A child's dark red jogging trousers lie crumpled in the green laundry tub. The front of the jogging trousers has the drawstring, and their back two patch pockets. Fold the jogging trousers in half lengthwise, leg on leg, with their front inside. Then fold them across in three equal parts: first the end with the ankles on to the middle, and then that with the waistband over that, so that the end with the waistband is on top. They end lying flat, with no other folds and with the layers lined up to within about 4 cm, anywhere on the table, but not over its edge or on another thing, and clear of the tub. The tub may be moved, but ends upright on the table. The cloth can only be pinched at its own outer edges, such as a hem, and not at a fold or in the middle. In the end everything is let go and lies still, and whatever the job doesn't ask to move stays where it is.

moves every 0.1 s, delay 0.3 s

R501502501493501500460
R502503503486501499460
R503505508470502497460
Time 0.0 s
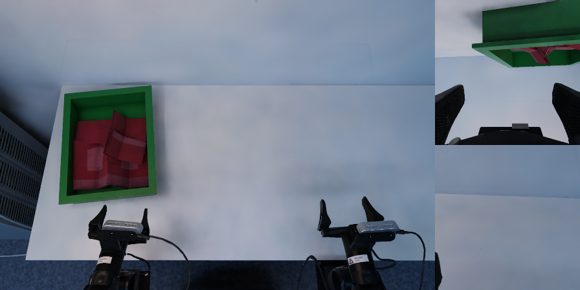C569 R580724296495523597600498506100 L439730289504541591400497506100

R504507513459502496471
R495498523459498496485
R486490531464494497500
R471476541476487499500
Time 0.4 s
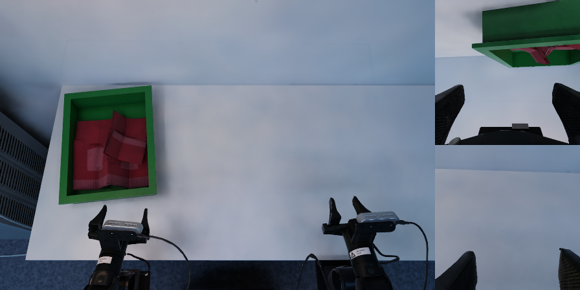C569 R581725297496544590600498505046 L439730289504541591400497506100

R459466547485482501500
R449464550492478502500
R444465551495476503500
R439471551496476503500
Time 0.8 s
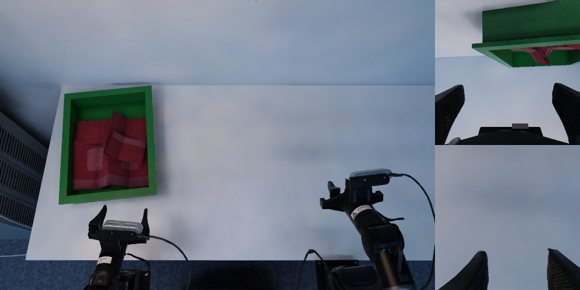C569 R576719307493574567599498513037 L439730289504541591400497506100

R436475550496475504500
R432480548497474504500
R430484546498474505500
R426490541500473506500
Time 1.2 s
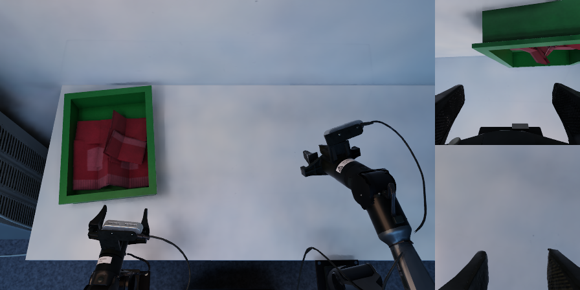C569 R557708325474578557592503538037 L439730289504541591400497506100

R424493538500473506500
R420498533501472507500
R419502529502472507500
R418507522503471508500
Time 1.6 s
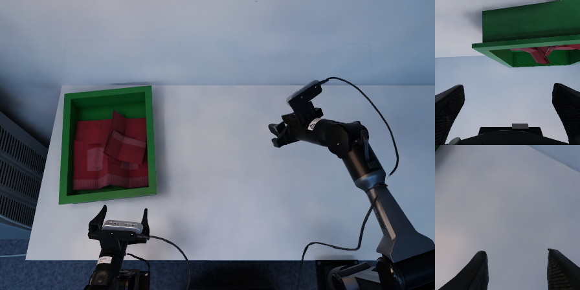C569 R534703341454576545577509563037 L439730289504541591400497506100

R417510517504471509500
R416514509505470511500
R416517502506470512500
R420520494507470513500
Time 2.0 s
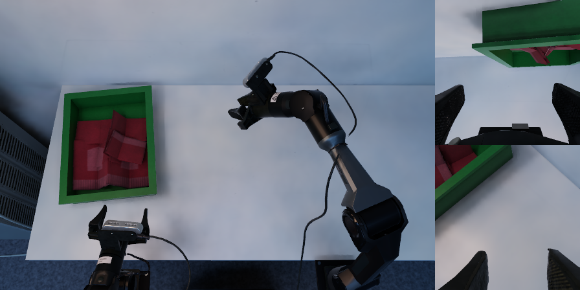C569 R507705352436571530553514583037 L439730289504541591400497506100

R425521488508471513500
R444516486507477511500
R460511486505483508500
R479503491503490505500
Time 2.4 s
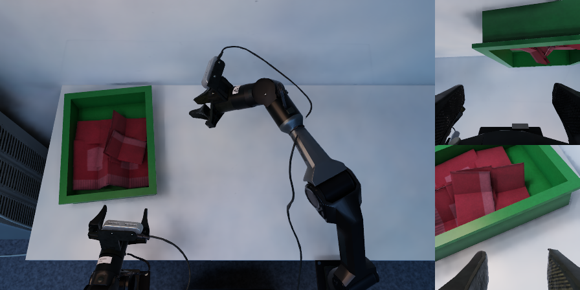C569 R479713355420560510522513597037 L439730289504541591400497506100

R491498495502495503500
R496497496501497502500
R498497496
R498497497
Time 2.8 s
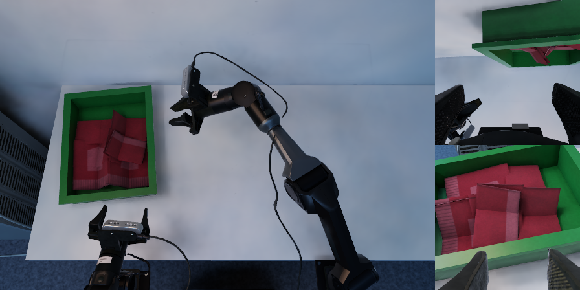C569 R467718352415553499505510599037 L439730289504541591400497506100

R498498497
R499498497
R499499498
hold
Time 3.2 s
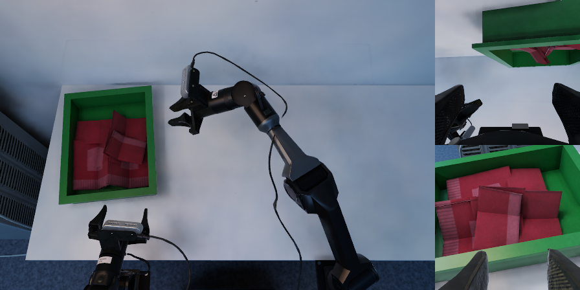C569 R466717352415552498503509600037 L439730289504541591400497506100

hold
hold
hold
L501496502494500500460
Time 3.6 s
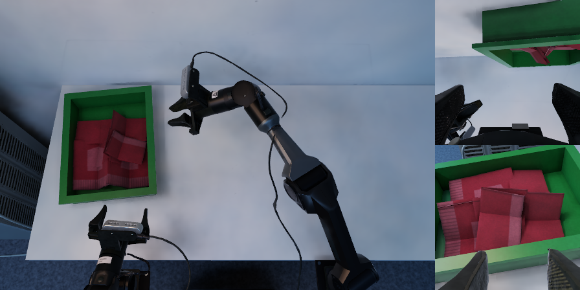C569 R466717351414552497502509600037 L439730289504541591400497506100

L501492504489500501460
L501486514477498499460
L501481522468496497464
L492486529465484489477
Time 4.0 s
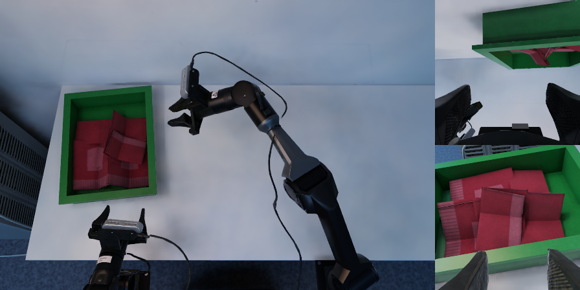C569 R466717351414552497502509600037 L439730290504545589400497506076

L484493531465472483492
L472503529468458479500
L464509527471449480500
L457516524474442482500
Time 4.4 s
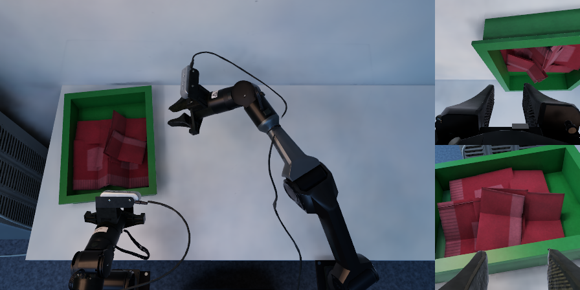C569 R466717351414552497502509600037 L438724297501572569400504497031

L454521522475440485500
L450529519477438489500
L448534516478437492500
L448539511480438497500
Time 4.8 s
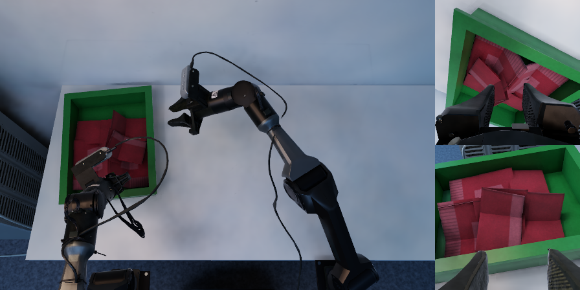C569 R466717351414552497502509600037 L426727307489592538420515441030

L449541506481440500500
L459534501485453502500
L469526498488465503500
L483514497493480502500
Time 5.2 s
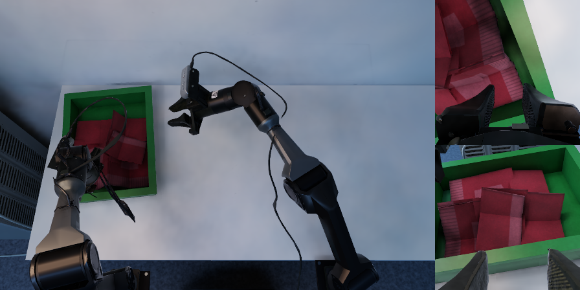C569 R466717351414552497502509600037 L408739314483599503479499402030

L492506498496490501500
L497501498498496500500
L499500498
L499501498
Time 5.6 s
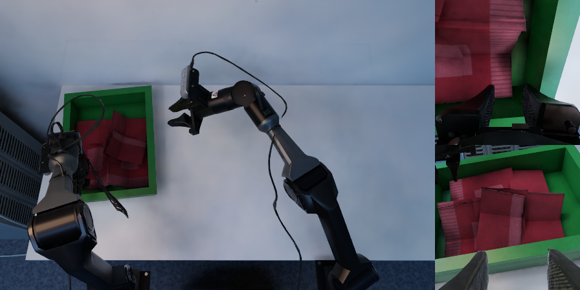C569 R466717351414552497502509600037 L399747314483598486515488402030

L499501498
L499501498
hold
hold
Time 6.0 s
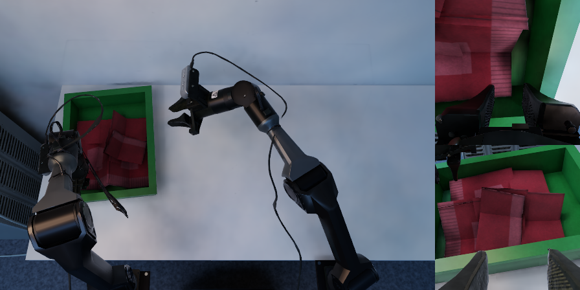C569 R466717351414552497502509600037 L398747314484597485516488402030

hold
hold
L498504500
L497509499
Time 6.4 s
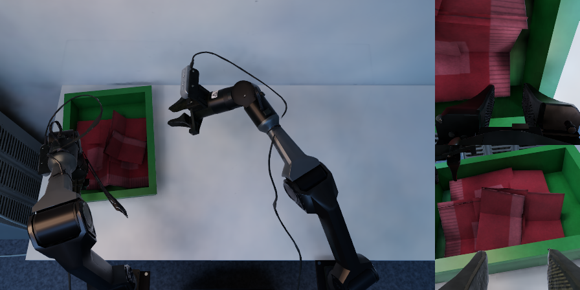C569 R466717351414552497502509600037 L398748314484597484517487402030

L495516499
L495521500501500501500
L495522499
L497515500
L498512500
L499511499
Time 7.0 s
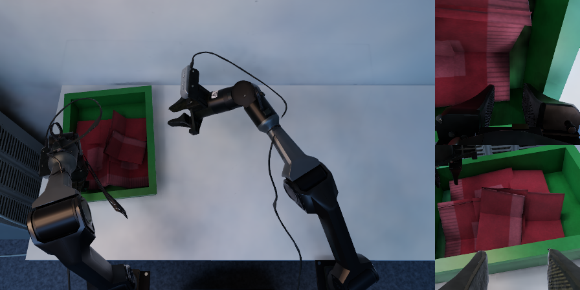C569 R466717351414552497502509600037 L397752313484597483518486403030

L499512499
L499511499
L499511499
L500508499
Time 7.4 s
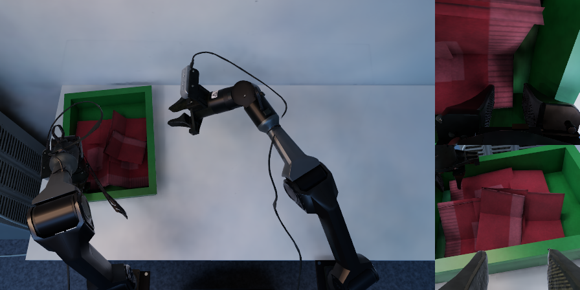C569 R466717351414552497502509600037 L396756313483597483518487403030

L500508500
L500508500
L500507499500500500469
L501506499500500500469
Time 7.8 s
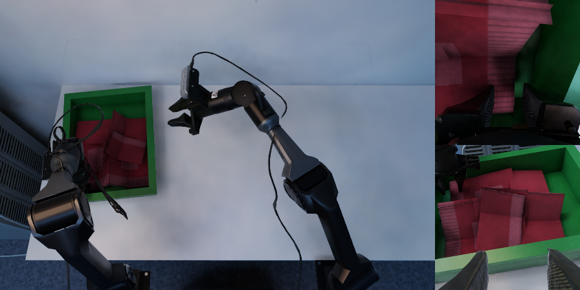C569 R466717351414552497502509600037 L396758313483597484518487403030

L501504498500500500485
L501503499500501500489
L501503499500501500489
L501503499500501500489
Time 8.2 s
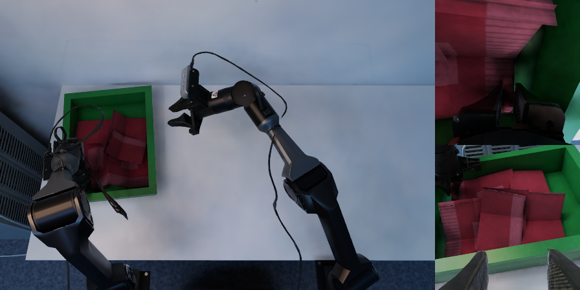C569 R466717351414552497502509600037 L396760314483597483518487403012

L501503499
L501502499
L501502498
L501502498
L501502498
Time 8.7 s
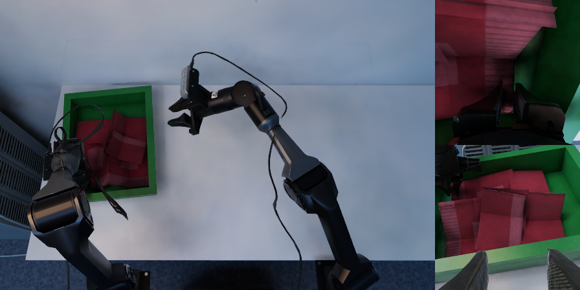C569 R466717351414552497502509600037 L396760314483597484518487403012

L500501498
L500501498
L501501498
hold
L500494500502499499490
L500486500504498498490
L499468501509496496490
L499451503514494494490
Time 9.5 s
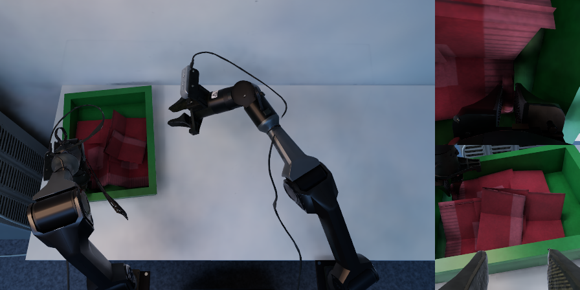C569 R466717351414552497502509600037 L396760313483597484518487402012

R510496505499504499500 L497443506517495495490
R520491510499507498500 L495443507517496496490
R542482520498513496500 L493452509513500499490
R561473531499519495500 L492459512511504502490
